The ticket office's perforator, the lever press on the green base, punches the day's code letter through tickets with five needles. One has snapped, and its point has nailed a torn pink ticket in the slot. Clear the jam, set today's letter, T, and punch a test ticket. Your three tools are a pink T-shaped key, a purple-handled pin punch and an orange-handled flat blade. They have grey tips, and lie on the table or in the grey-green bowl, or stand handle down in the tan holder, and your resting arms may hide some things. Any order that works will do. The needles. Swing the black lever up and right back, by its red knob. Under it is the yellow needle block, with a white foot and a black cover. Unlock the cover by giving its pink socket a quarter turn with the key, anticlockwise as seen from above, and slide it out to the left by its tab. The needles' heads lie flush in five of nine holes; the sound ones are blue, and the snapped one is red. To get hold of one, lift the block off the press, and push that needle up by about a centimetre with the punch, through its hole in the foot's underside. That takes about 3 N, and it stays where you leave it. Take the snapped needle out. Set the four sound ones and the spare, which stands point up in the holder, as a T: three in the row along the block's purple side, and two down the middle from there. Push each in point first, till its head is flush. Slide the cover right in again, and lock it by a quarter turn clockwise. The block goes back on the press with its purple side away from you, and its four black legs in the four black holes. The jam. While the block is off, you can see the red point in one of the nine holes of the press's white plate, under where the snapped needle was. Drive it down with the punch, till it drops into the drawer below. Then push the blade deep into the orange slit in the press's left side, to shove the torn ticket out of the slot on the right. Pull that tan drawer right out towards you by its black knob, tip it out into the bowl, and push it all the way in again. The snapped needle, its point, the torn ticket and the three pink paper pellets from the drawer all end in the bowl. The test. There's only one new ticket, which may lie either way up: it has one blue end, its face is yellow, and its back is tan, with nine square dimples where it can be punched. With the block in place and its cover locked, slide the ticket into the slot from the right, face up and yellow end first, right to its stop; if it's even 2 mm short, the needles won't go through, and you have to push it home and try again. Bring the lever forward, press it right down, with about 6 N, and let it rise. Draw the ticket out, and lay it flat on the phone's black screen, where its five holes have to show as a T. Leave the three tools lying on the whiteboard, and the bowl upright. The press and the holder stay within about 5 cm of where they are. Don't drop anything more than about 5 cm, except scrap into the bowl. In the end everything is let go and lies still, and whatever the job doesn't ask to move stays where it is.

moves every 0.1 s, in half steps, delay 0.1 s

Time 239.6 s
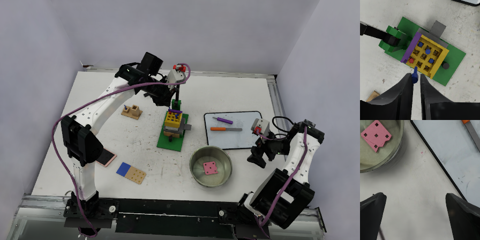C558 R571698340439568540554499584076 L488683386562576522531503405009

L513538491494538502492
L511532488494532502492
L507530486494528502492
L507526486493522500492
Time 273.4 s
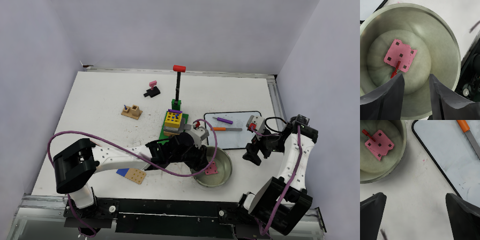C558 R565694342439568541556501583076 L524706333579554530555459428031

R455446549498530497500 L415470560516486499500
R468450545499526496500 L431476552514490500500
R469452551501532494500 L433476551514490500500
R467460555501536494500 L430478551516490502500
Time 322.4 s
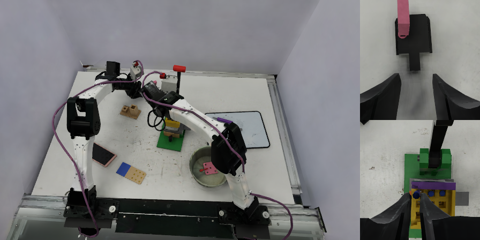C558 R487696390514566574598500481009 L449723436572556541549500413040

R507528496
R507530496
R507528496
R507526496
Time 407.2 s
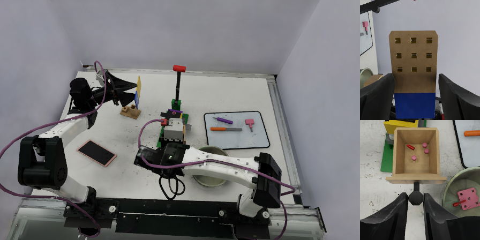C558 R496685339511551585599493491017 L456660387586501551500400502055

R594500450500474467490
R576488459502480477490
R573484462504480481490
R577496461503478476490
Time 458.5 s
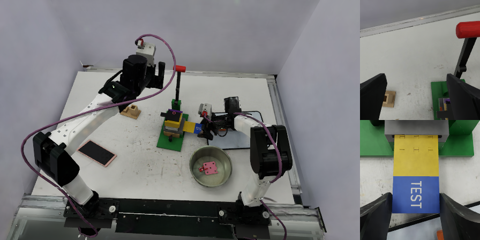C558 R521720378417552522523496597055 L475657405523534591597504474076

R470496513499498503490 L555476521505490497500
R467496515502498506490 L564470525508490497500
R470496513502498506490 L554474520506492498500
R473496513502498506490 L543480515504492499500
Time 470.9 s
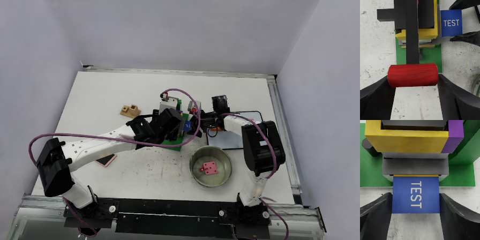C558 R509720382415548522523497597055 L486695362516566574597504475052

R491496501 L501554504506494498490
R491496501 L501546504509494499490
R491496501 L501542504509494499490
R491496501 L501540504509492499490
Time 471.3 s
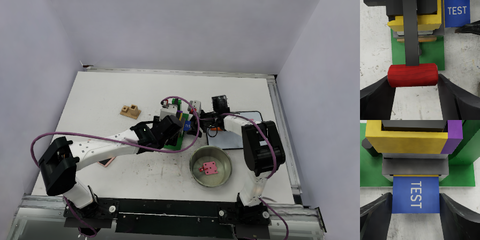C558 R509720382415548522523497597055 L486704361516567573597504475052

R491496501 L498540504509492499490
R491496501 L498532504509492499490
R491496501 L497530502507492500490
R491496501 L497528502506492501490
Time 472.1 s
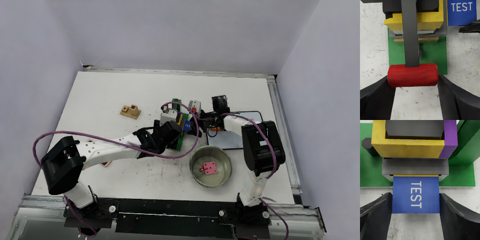C558 R509720382415548522523497597055 L486710362516564575597504476052

R491496501 L497542499501494502490
R491496501 L499542498
R490496499 L499542496
R492496498 L498542497497496502490
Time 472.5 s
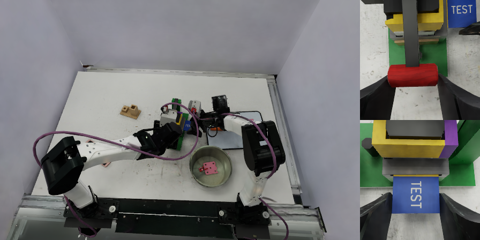C558 R509720382415548522523497597055 L486710362516562577597504477052

R492496498 L497542495497496502490
R492496498 L498542494495496503490
R492496498 L497542495495496503490
R492496498 L497542495495496503490
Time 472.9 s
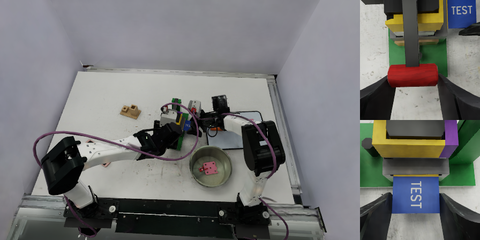C558 R509720382415548522524497597055 L486710362516562577597504477052

R492496498 L497542495495496503490
R492496498 L497542495494496502490
R492496498 L497542495494496502490
R492496498 L497542495495496503490
R492496498 L497542495495496503490
R492496498 L498542494494496502490
R492496498 L498542494494496502490
R492496498 L497542495495496503490
R492496498 L497542495495496503490
R492496498 L500500500500500500490
R492496498
R492496498
R492496498
R492496498 L499488498
R492496498 L498472497497498502490
R492496498 L498458497496496501490
R492496498 L497444495494496502490
R492496498 L499452496
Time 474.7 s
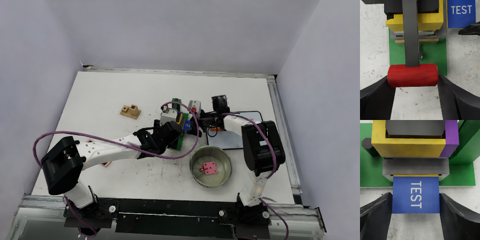C558 R509720382415548522524497597055 L486708362515564575597504477052

R492496498 L498460497
R492496498 L497468499504496499527
R492496498 L497470502504494499527
R492496498 L497470502504494499526
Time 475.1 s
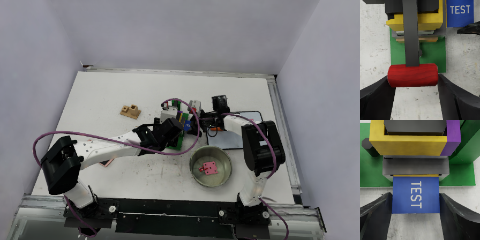C558 R509720382415548522524497597055 L487705362516565574597503477075

R492496498 L489478498504494502500
R492498498 L481494493502494506500
R492496498 L476502489501494509500
R492496498 L477500491501496509500
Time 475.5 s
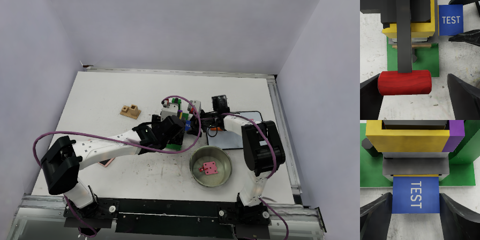C558 R509720382415548522524497597055 L488703363517563575597501478078

R492496498 L481500493500496507500
R492498498 L486500497
R492496498 L492504498
R492496498 L497504499
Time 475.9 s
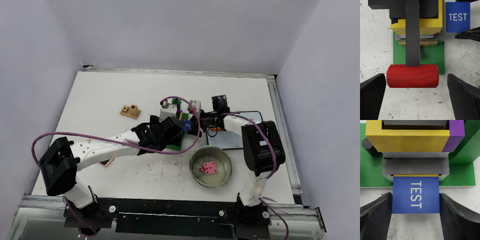C558 R509720382415548522524497597055 L486702362513564576598504479078

R492496498
R492498498
R492496498
R492496498
R492496498
R492496498
R492496498
R492496498
R492496498
R492496498
R504496495 L500480488
R517496493 L497456473
R534498490 L493428464
R551498486 L490400463
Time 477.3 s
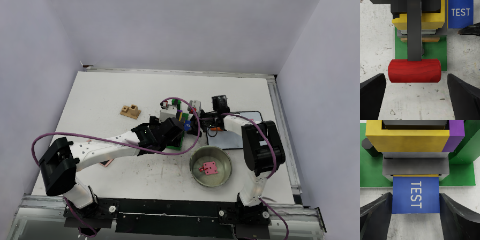C558 R509720382415548522524497597055 L485701360513565575598506479078

R548498483 L489412476502496496500
R568498477499496503490 L473420496502492499500
R585498473 L464432511501488504500
R584498471 L465444516499488506500
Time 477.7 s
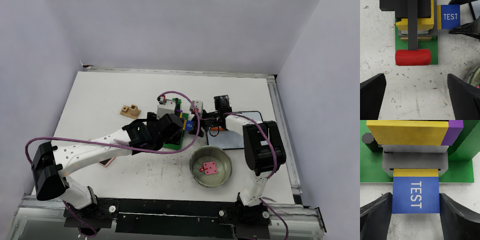C558 R513720382414547521521496598055 L485687356515563576598502479078

R587500469 L463432527501486504500
R587500469 L455430537499482506500
R589502468 L451428542497482507500
R586502467 L452428544497482507500
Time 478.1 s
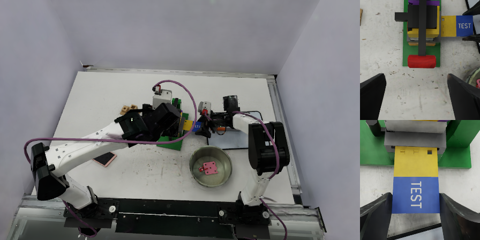C558 R521720380413545520520495598055 L482673361512562578599500484078

R582502468495504496490 L453442541495482511500
R576502469495504496490 L455454537493484514500
R570500471495504496490 L456452539492484513500
R562500467493502497490 L454448540492484513500
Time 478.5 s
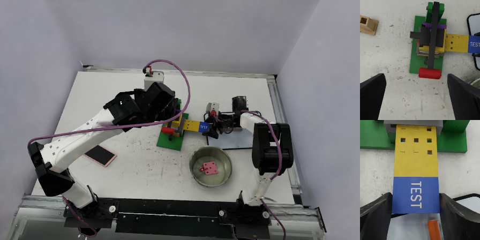C558 R529719380413545522521493598055 L477661367507561579600499492078

R552502463490502499490 L451448539493484512500
R546486453486500500490 L462474525492488513500
R541470446482500502490 L471502510492494513500
R536454435481500500490 L479520502491498515500
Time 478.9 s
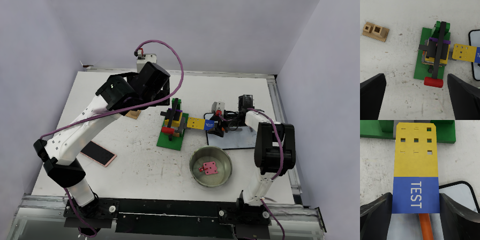C558 R534717382414546523521489597055 L473651372502561579600499498078

R532446421480500499490 L488522503492498513500
R528444398478500495490 L490520507495498511500
R528448383474498493490 L493516507496498508500
R529454376472500490490 L494512509497498507500
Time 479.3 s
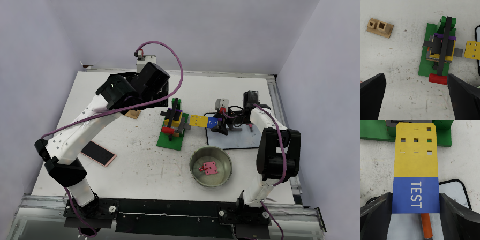C558 R536706377415547523519486597055 L472653371500563577600502498078

R521466369467498483490 L493508507
R514478361466498477490 L496502505
R506486357464498474490 L498496504
R485504361461496466490 L498492501
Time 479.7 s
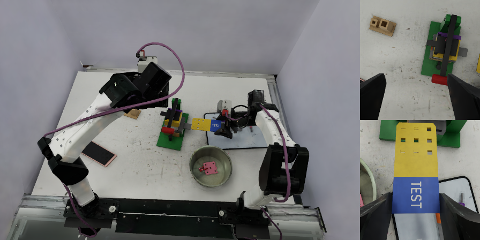C558 R537696367418553522517486598055 L472655372498564576600504499078

R466522364459496460490 L500494500
R471540383456500462490
R473554393458510461490
R476564406461518459490
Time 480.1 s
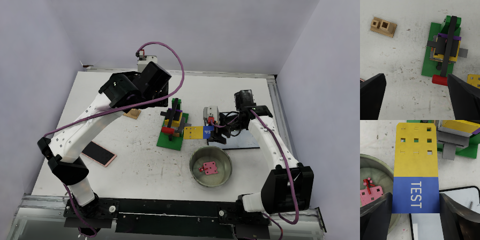C558 R527692357424563515507485599055 L471654372498564577600504499078

R475568411466522455490
R467556417476526463490
R473548429484534468490
R474544435489540472490
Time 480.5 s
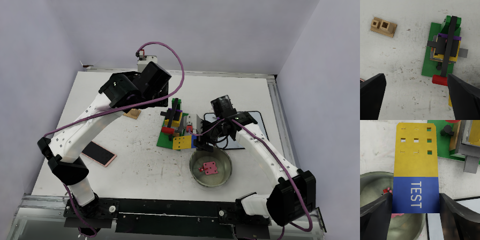C558 R514694347433573512506488599055 L471654372498564577600504499078

R498542453489536476490
R500540457491538482490
R500538457492540488490
R490532449496540491490
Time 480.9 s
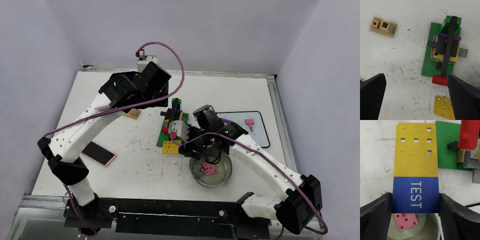C558 R503692340436573521516486598055 L471654372498564577600504499078

R499532455496532491490
R503528465495536496490
R505530468494538502490
R497530459493536504490
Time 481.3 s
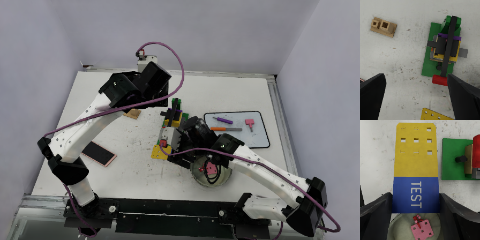C558 R495688333432568527523485596055 L471654372498564577600504499078

R479532461492534510490
R467538479493536512490
R465550494493538512490
R462568515493536507490
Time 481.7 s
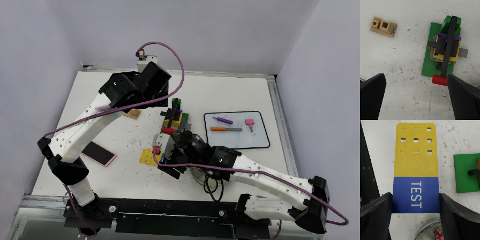C558 R483685323424558531531491595055 L471654372498564577600504499078

R460582534493534504490
R457590547494532502490
R481582541498526497490
R482582538499524496490
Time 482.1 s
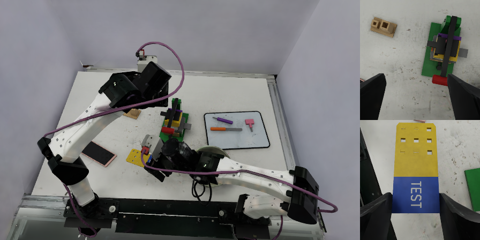C558 R471691324422553535540498592055 L471654372498564577600504499078

R480582539501522497490
R469594544499522496490
R489592538499520491490
R489584541499518491490
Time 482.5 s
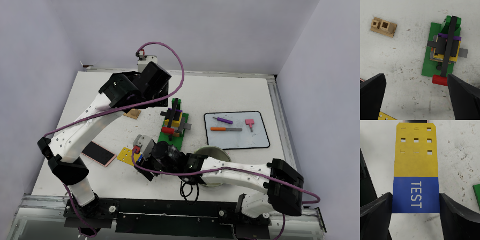C558 R462698327421549537543501590055 L471654372498564577600504499078

R481570544502516492490
R465574549501516490490
R479564545501516487490
R473544546503514491490
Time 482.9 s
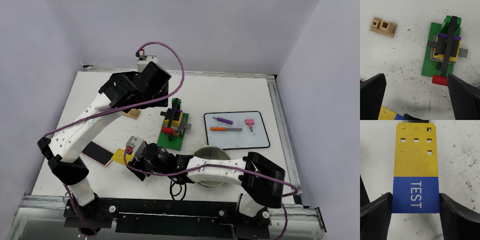C558 R453706330422550537544502590055 L471654372498564577600504499078

R468532550504514492490
R452536558504514492490
R474544548502514489490
R480554546502514484490
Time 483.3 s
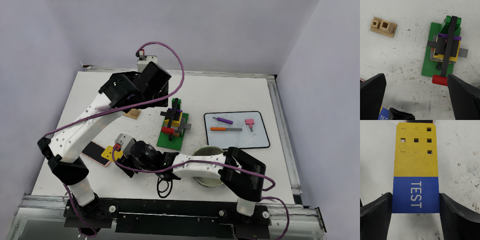C558 R443706333420547538544503590055 L471654372498564577600504499078

R477554549502514484490
R458550556503514486490
R480552549502514484490
R485558546500514481490
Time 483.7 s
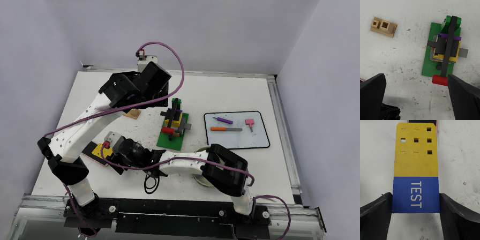C558 R432709337420545538544503590055 L471654372498564577600504499078

R481558548500514481490
R467556552501514483490
R487564547500512478490
R503572541498512475490
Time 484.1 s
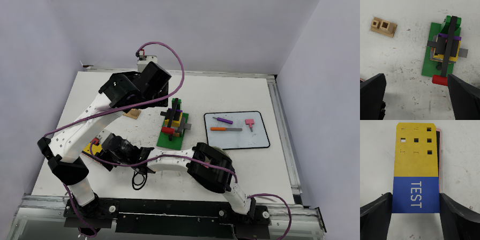C558 R419710342418542539545504589055 L471654372498564577600504499078

R511570538500512474490
R508562541499512477490
R512562540499512477490
R520562537500512474490
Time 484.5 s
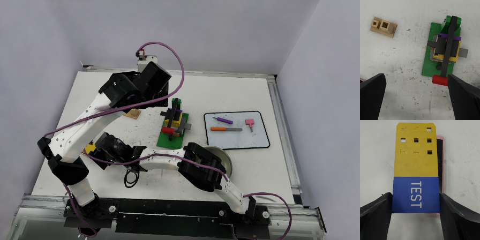C558 R414712344418543539545504589055 L471654372498564577600504499078

R526562533500512474490
R529560533500512474490
R531560532500512474490
R529560533500512474490
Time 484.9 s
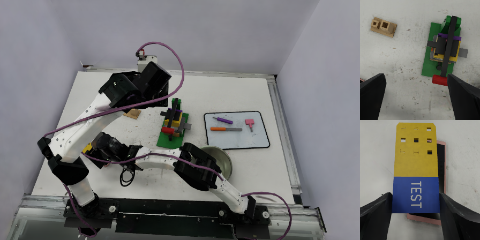C558 R411713345418543539544504589055 L471654372498564577600504499078

R529560533500512474490
R535560532500512474490
R541558530500512474490
R548556529501514476490
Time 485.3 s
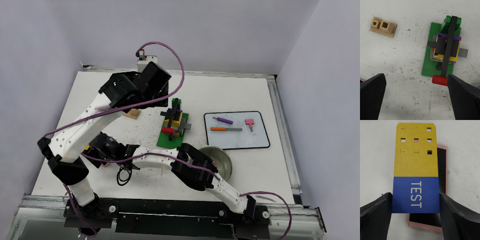C558 R408714345419543539544504590055 L471654372498564577600504499078

R548554529499514477490
R546554530499512477490
R546552530499512477490
R544550526500512478490
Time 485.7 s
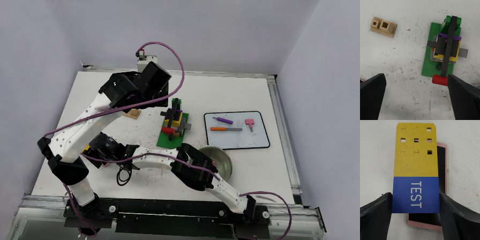C558 R409715346420545540546503589055 L471654372498564577600504499078

R536546519500508481490
R529538515500506486490
R524532511500502488490
R517524508500502493490
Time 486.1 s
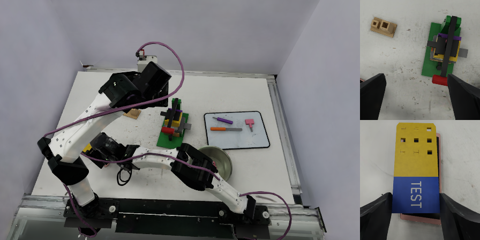C558 R413719347425550542549500587055 L471654372498564577600504499078

R508512504
hold
R494496499
R494494499
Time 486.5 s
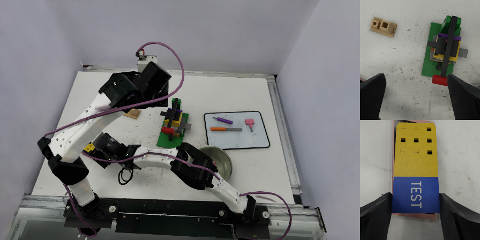C558 R414721348426552543550499587055 L471654372498564577600504499078

R494494499
R493494497
R494494499
R496494498
R494494499
R496494498
R496496498
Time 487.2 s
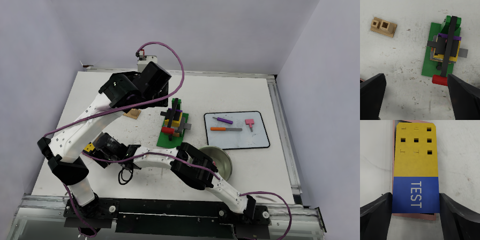C558 R414721348426552543550499587055 L471654372498564577600504499078

R498498497
hold
hold
hold
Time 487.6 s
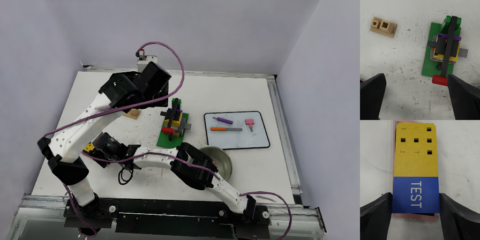C558 R414721348426551543550499587055 L471654372498564577600504499078

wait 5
R496508498495498492490
R495520496490498485490
R492530496487500477490
R492534496485500474490
R497534495487500480490
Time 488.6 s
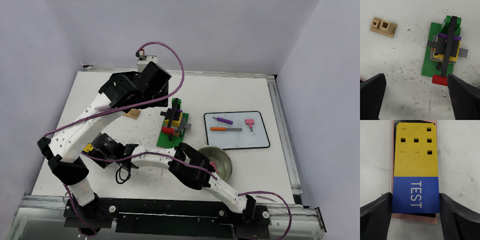C558 R413725349430558541549498587055 L471654372498564577600504499078

R505534497489500483490
R508524495491502489490
R506518494493502493490
R507518493493502493516
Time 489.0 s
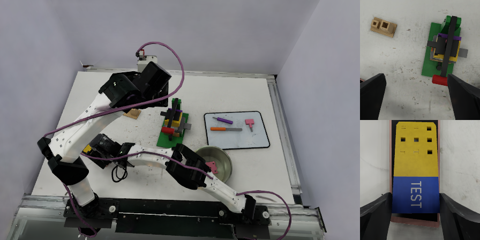C558 R412727349432561540549497587055 L471654372498564577600504499078

R507518493493502493516
R508518495493502493515
R506512494494502494500
R501502497
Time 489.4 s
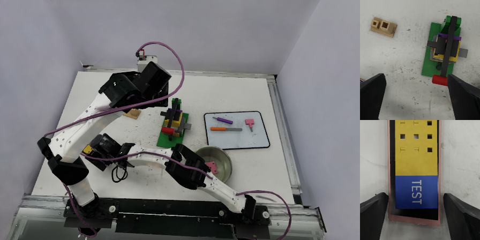C558 R413729348433563540549498587070 L471654372498564577600504499078

hold
hold
R513476494
R523452487
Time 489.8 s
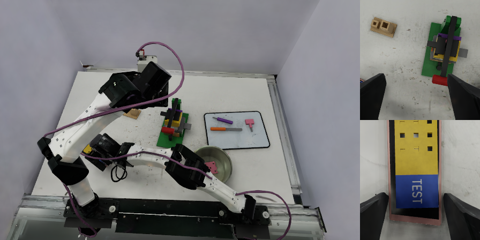C558 R413729348434564539550499587070 L471654372498564577600504499078

R537424480
R550396474
R552368470
R546350472504498509500
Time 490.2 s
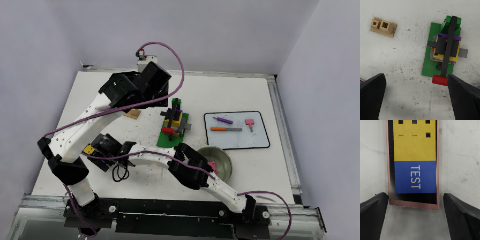C558 R419724346437568538550498587070 L471654372498564577600504499078

R531380477504498509500
R521424481503498505500
R512466485
R510488486
